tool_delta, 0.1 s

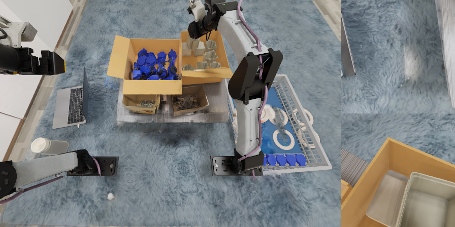R 105 446 618, -31 71 64, 86 -8 51, 16. L -389 318 285, 2 88 47, 100 -2 -2, 94. Camera 618, -1 93 38, 100 1 0

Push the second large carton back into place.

R478487458520492469501
